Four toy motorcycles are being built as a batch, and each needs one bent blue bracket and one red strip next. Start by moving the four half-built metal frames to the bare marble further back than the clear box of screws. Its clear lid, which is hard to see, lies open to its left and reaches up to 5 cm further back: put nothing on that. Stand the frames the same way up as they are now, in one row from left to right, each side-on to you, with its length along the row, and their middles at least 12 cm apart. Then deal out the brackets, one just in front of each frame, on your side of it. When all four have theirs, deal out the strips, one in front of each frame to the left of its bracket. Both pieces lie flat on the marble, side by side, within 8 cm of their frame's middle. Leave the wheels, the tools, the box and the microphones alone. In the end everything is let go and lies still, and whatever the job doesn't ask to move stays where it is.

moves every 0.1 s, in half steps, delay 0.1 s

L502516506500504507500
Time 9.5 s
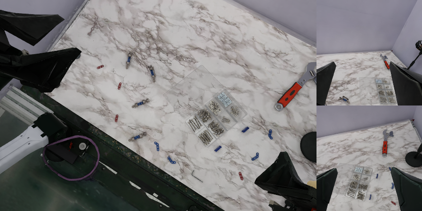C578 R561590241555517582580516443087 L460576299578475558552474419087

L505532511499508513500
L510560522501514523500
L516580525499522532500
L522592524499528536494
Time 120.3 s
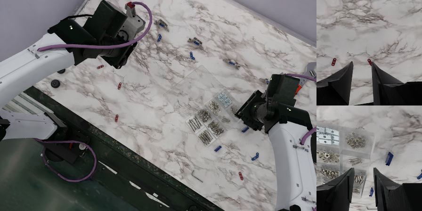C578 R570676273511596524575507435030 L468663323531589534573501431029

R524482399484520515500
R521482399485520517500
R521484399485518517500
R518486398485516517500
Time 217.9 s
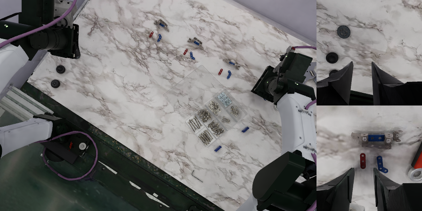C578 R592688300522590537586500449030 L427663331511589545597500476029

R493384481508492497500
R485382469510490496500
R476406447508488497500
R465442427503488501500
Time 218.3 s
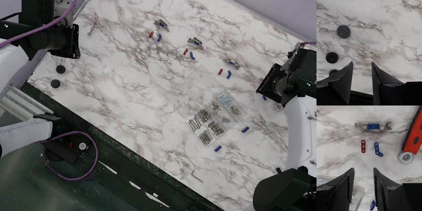C578 R590674297523589540586500450030 L427663331511589545597500476029

R461474416497488502500
R461484420498488501500
R465482427503486501500
R466474432506486498500
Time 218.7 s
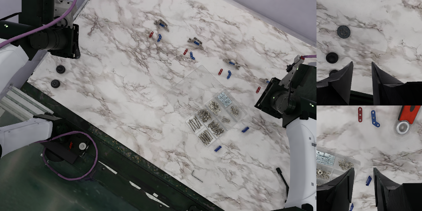C578 R584669282520590537588500452030 L427663331511589545597500476029

R470468438509486499500
R473470443510488496500
R484480463508490497500
R487488468506490498500
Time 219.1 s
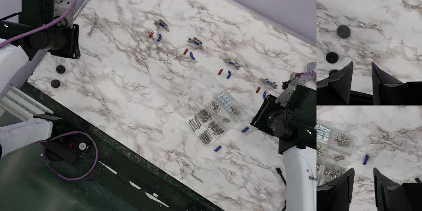C578 R578665270520590539589499455030 L427663331511589545597500476029

R488492474504490500500
R486496471503492501500
R488490474504492500500
R495490484504494500500
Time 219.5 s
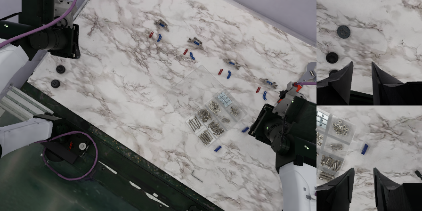C578 R576664264520590540590499457030 L427663331511589545597500476029

R496494486503494501500
R495498489501494502500
R495502484499494503500
R495500484499494503500
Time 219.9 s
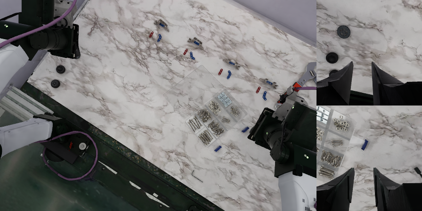C578 R575662262520589542591500458030 L427663331511589545597500476029

R494498483499494503500
R495498482499494503500
R498502485498494501500
R498504489
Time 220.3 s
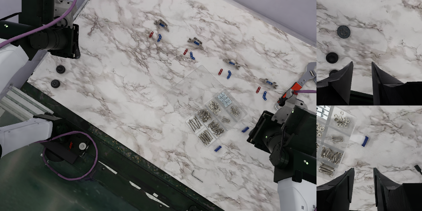C578 R574661260519589542591500459030 L427663331511589545597500476029

R498504494
R500506496
R501504497
R501504497
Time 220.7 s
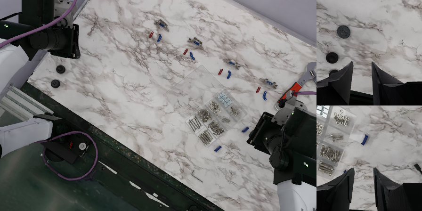C578 R573661259519589542591500459030 L427663331511589545597500476029

R501504497
R501504497
hold
hold
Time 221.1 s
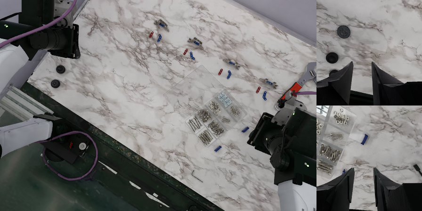C578 R573662259518589542592500461030 L427663331511589545597500476029

hold
hold
hold
hold
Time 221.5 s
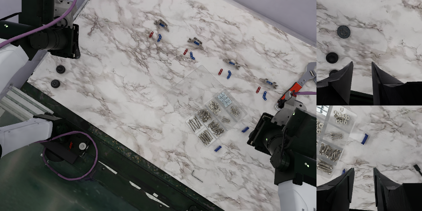C578 R573662258518589542592500461030 L427663331511589545597500476029

hold
hold
hold
hold
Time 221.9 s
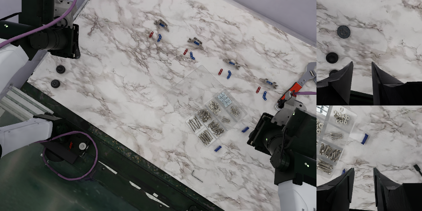C578 R573662258518589542592500461030 L427663331511589545597500476029

hold
hold
hold
hold
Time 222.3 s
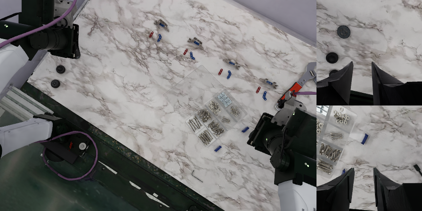C578 R573662258518589542592500461030 L427663331511589545597500476029

done
